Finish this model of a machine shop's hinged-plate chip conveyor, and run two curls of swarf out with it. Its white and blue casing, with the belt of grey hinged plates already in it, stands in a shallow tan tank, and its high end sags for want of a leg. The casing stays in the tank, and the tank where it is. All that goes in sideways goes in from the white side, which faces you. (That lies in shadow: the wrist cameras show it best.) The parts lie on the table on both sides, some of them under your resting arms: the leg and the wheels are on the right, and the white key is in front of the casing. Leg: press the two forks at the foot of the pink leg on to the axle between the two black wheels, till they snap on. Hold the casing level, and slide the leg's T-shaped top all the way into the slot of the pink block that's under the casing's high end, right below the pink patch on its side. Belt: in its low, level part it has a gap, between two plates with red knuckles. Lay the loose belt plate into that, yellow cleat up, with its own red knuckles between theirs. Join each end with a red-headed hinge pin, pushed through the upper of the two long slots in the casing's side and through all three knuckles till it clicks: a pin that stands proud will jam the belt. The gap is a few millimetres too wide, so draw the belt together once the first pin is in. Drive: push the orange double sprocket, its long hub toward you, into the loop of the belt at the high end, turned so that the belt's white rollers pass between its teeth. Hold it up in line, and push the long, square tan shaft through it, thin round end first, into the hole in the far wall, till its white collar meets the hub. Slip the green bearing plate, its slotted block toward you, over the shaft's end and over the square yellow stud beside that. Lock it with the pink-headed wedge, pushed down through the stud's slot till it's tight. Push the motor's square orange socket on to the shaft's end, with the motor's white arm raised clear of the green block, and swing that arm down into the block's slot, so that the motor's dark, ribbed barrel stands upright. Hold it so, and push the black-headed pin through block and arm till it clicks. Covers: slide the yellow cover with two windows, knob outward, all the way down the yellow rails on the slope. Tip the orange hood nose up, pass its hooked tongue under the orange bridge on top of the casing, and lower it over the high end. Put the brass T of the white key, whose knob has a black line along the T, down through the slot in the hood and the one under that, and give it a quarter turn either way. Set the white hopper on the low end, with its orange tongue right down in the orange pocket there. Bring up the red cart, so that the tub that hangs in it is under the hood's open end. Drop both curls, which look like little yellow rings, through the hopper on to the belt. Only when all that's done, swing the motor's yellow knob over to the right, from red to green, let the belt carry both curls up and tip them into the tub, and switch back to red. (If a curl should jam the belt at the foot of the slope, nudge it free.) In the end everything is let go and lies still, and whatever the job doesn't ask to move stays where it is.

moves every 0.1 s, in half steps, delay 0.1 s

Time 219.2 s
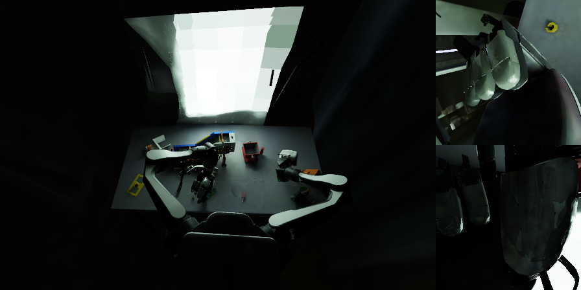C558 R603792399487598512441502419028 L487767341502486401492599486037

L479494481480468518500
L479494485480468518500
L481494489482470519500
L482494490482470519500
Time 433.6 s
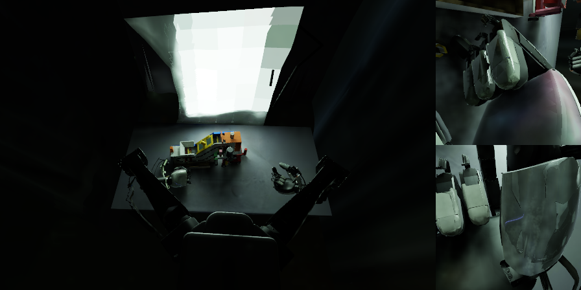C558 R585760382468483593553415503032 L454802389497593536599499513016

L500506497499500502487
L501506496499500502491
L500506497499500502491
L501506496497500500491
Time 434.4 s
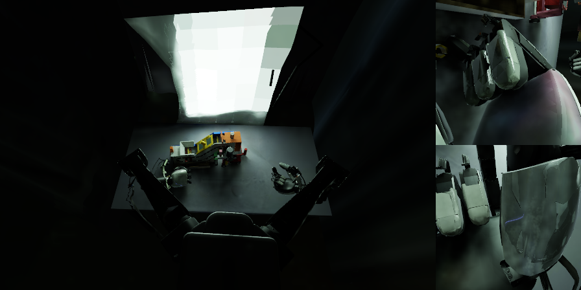C558 R585760382468483593553415503032 L454802389496593536599499513014

L500504497
L500504497
L500502497
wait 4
L500468500
L502432501
L520396514505510493491
L535372534509516487491
L544368548513522485491
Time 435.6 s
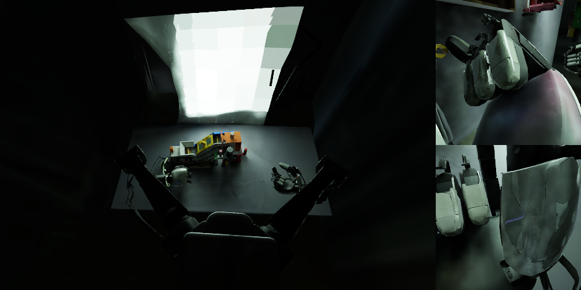C558 R585760382468483593553415503032 L457790388499595531600498509014

L547370552514524483491
L546380564514528483491
L542390576515532486491
L528422585514528498491
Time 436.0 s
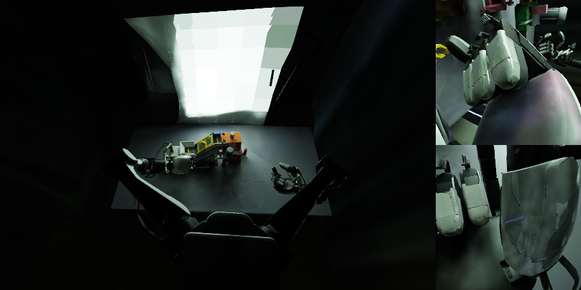C558 R585760382468483593553415503032 L467770398515594531599488491014

L517452587513524506491
L515472584510524510491
L509480553509516504491
L502498543508512503491
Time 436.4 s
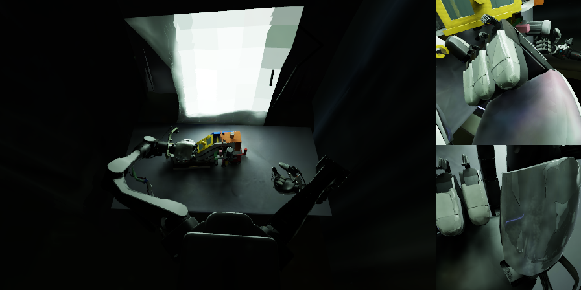C558 R585760382468483593553415503032 L470764413514593533598493479014

L498514535503514507491
L499514540503512507491
L503510531502510504491
L501506520502508504491
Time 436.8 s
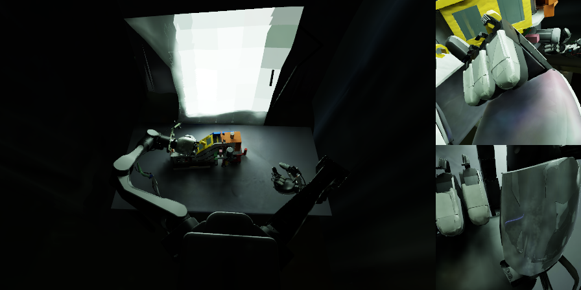C558 R585760382468483593553415503032 L470769420509594533596500473014

L500508507502506501491
L500506500
L498508496
L499504494
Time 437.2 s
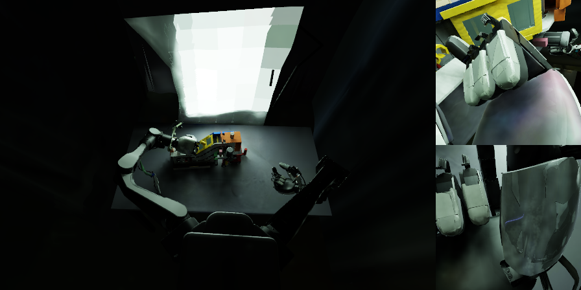C558 R585760382468483593553415503032 L469772421508594532596502472014

L501502496
L501502496
L500502497
L498500496
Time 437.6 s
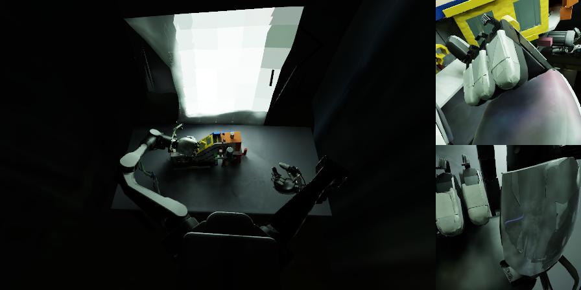C558 R585760382468483593553415503032 L469775421508594532596502472014

L500496497
L500492497
L500490497
L500490497
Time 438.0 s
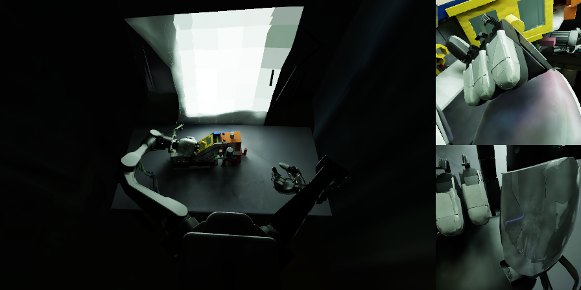C558 R585760382468483593553415503032 L469775421508594532596502472014

L500490497
L500490497
L500492497
L500494497
hold
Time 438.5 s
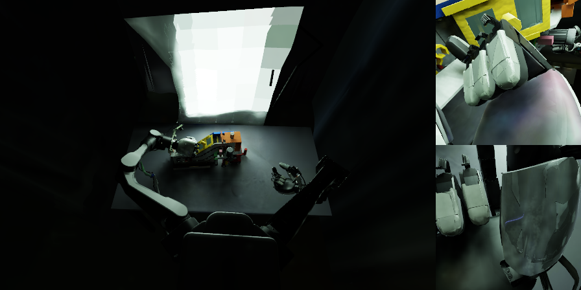C558 R585760382468483593553415503032 L470775421509594532596501471014

hold
hold
hold
R473510496498508506500 L500500500500500500520
R446522489495518511500 L500500500500500500520
